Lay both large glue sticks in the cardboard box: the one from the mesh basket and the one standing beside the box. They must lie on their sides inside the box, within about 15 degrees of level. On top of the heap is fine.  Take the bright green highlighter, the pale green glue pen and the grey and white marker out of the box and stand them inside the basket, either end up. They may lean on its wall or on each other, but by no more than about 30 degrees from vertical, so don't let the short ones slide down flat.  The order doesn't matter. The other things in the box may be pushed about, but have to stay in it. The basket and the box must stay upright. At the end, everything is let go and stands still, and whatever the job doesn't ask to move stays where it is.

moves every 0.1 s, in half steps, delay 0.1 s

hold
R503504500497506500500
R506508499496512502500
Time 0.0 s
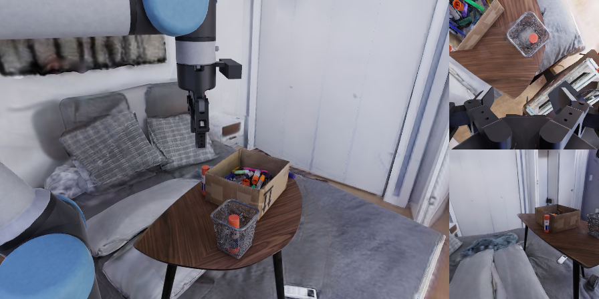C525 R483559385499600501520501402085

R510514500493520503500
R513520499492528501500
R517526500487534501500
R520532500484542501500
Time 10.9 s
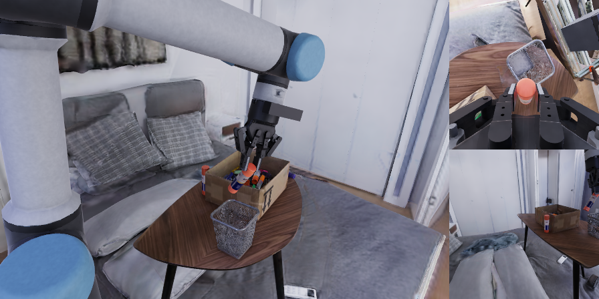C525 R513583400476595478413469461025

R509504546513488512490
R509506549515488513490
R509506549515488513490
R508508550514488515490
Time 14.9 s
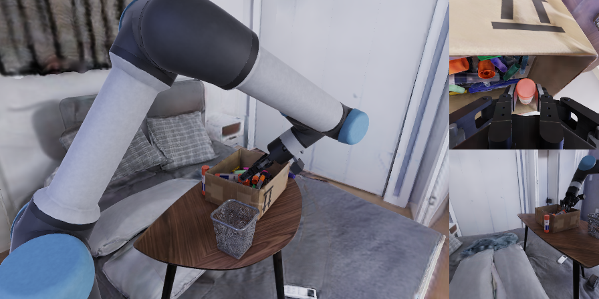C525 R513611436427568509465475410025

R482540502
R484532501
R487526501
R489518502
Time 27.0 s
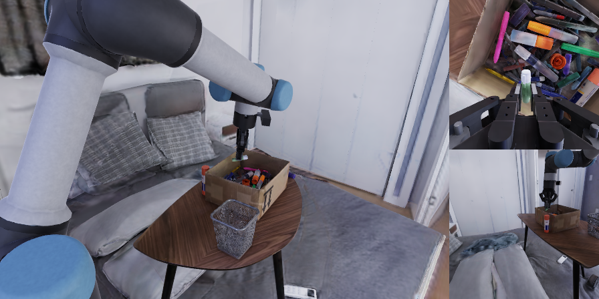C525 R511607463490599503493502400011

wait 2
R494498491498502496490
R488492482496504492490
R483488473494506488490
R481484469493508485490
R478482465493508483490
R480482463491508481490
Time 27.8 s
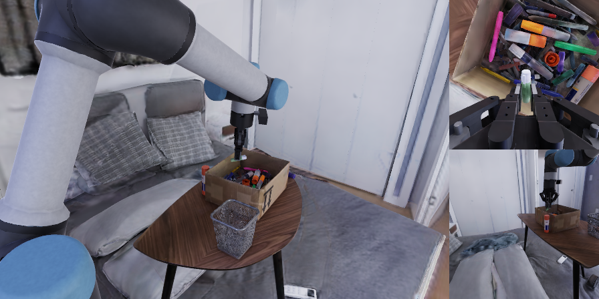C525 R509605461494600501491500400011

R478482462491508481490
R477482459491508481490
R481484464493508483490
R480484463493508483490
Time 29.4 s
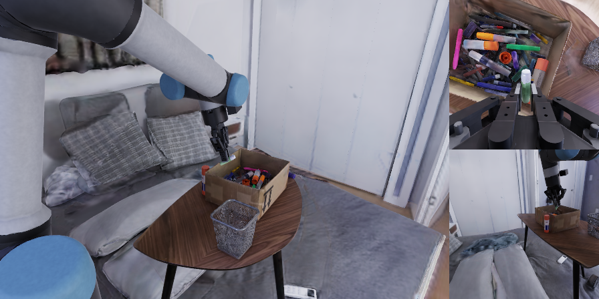C525 R499598443525596486475492403011

R476496458489510475490
R478496462490510476490
R477498459490510476490
R477502459490510476490
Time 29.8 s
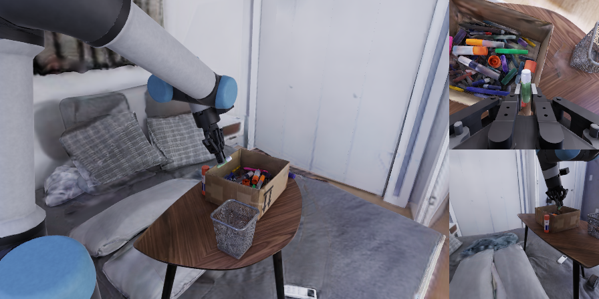C525 R496597438534592480470490405011

R476504458489510475490
R476506458489512475490
R480504463491510479490
R481508464490510476490
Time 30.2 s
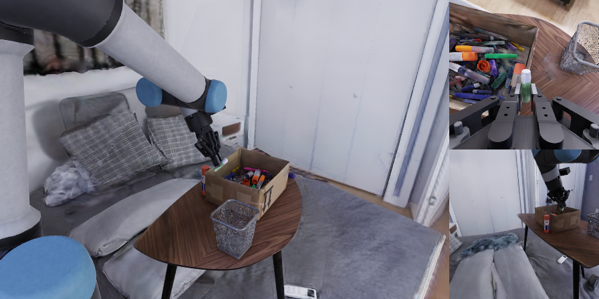C525 R493598433542587475465490407011

R481512464490510476490
R480516463489510475490
R478520462489512475490
R482520467491510479490
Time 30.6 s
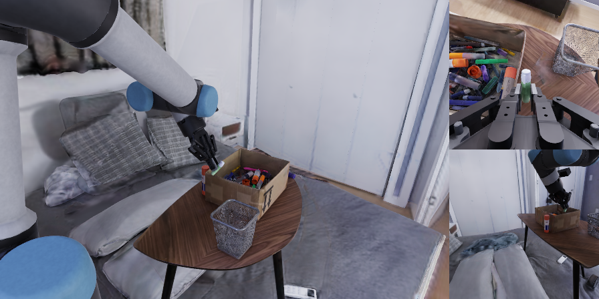C525 R491598429549582470460490409011

R481524469489510477490
R482528470489510477490
R482532467487510476490
R482534467489510475490
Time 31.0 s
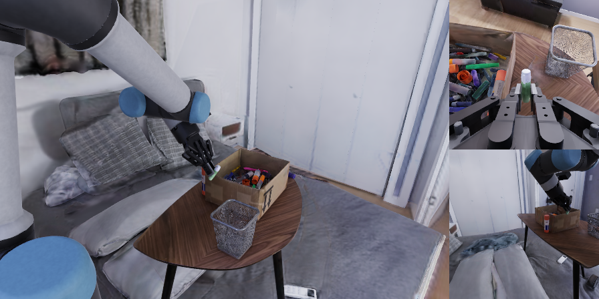C525 R489601425555575464455491411011

R484532471489510477490
R484534471489510477490
R485536472489510477490
R485538472487510476490
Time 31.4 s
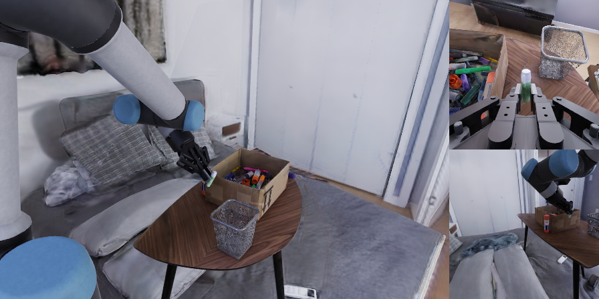C525 R487604422561568459451492413011

R484540471487510476490
R484540474489510477490
R484540474489510477490
R484542474489510477490
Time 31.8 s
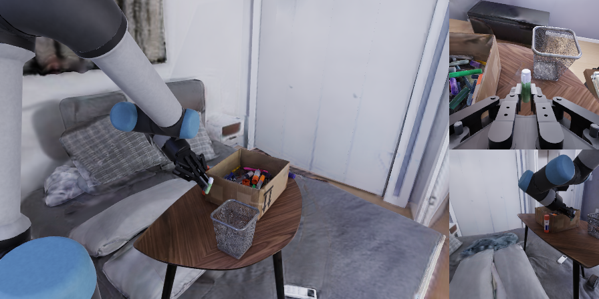C525 R485608419565560454446494416011

R486544475487510476490
R486544475487510476490
R486542475487510476490
R487542476489510477490
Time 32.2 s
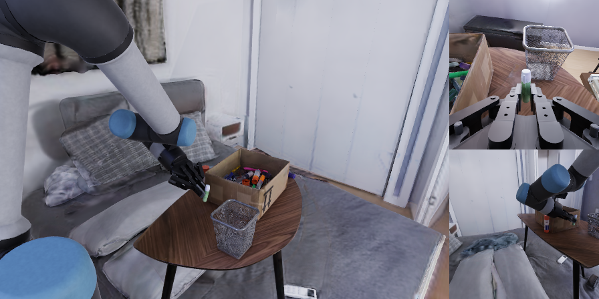C525 R483613416568551448442495419011

R486542478489510477490
R488542479489510477490
R488544479489510477490
R488542482489508477490
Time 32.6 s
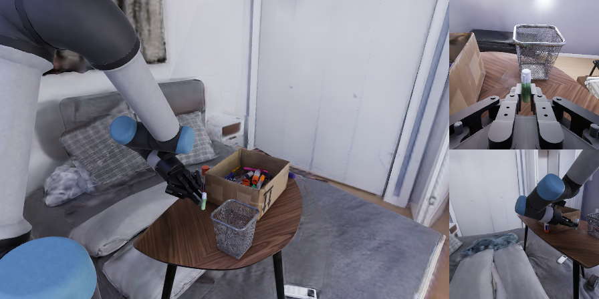C525 R481618413570543443438498422011

R492544487492506484490
R494544491494504488490
R498544496497502493490
R498544499
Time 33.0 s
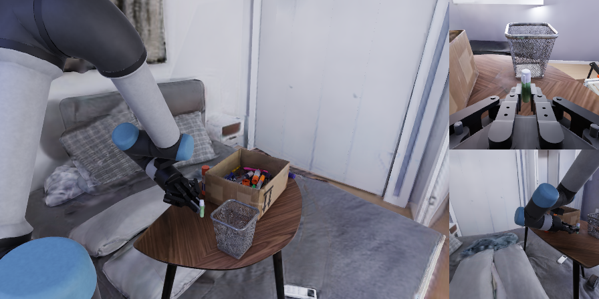C525 R480622411571535440436500424011

R499542502
R499534502
R499528502
R500524500
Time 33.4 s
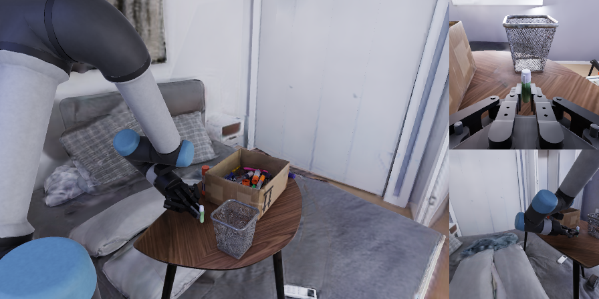C525 R480627411572534439435500424011

R500518500
R500516500
R500512500
R500508500
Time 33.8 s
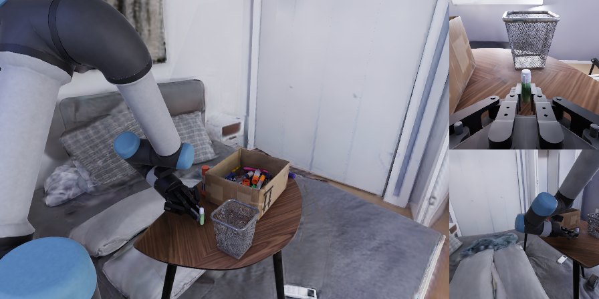C525 R480629411572535439435501424011

R500506500
R500504500
R500504500497500500515
R500504500499500502515
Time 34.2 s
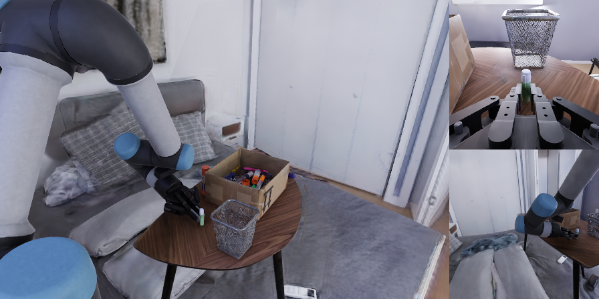C525 R480629411572534439435500424011

R500502500500500500515
R500500500500500500515
R500500500500500500512
hold
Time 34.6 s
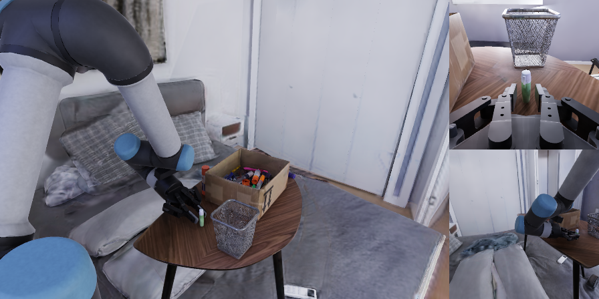C525 R480630411572534439435500424026

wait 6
R500496500509500511500
R499494502520500524500
R499490502530500534500
R500486500537500541500
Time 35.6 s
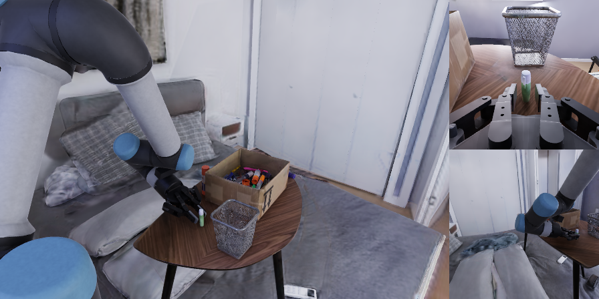C525 R480630411570539440435499424026

R500484500539500545500
R500482500542500547500
R502482501542500547500
R502482501544500549500
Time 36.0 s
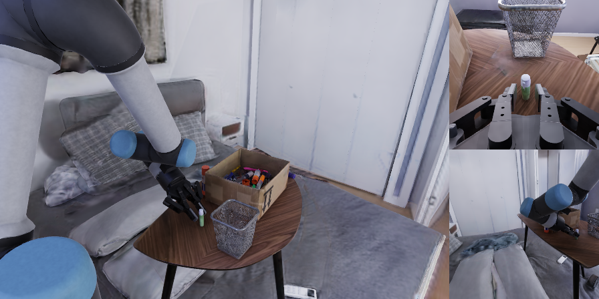C525 R480628411561559448435499424026

R503482500544500549500
R503480500544500549500
R503480500542500547500
R501480498542500547500
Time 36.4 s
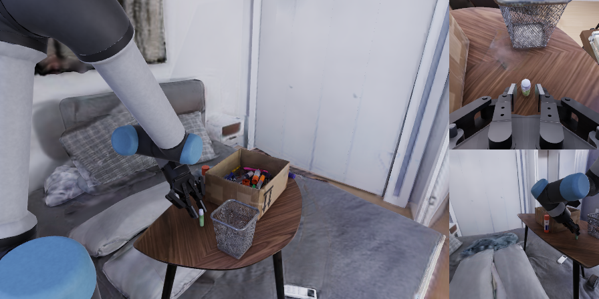C525 R480626411547579460435500424026

R501484498533500536500
R501490498523500526500
R501494498514500515500
R501496498507500507500
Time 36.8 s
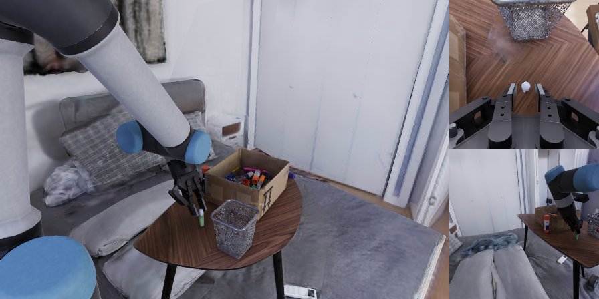C525 R480624411533590472435500424026

hold
hold
hold
hold
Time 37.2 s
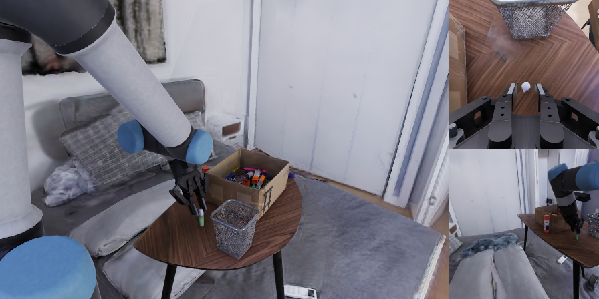C525 R480624411531591474435500424026

hold
hold
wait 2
R500500500500500500474
R500500500500500500474
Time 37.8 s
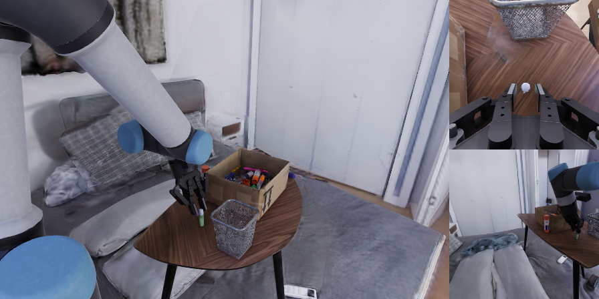C525 R480624411531591474435500424026

R500500500500500500474
hold
R500500500500500500483
R500500500500500500489
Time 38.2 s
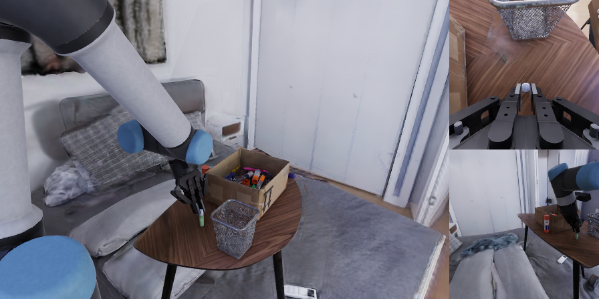C525 R480624411531591474435500424011

R500500500500500500489
R500500500500500500489
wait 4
R500488500
R500476500
R500466500
R502456501
R500452503
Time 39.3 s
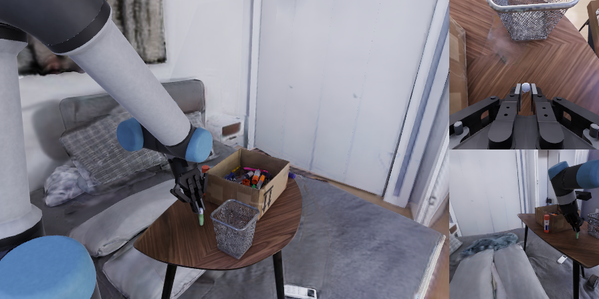C525 R480622410531591474435500424011

R500450503
R500448503
R502448504
R502448504
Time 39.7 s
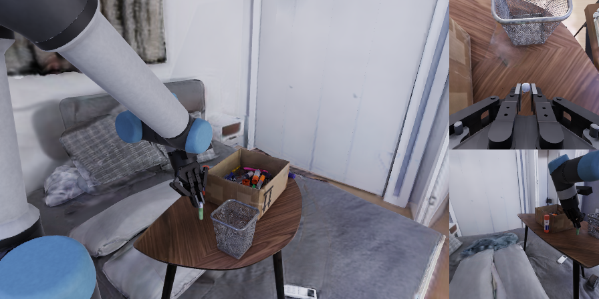C525 R480617410531591473435500424011

R502446504
R500448503
R500448503
R502448501
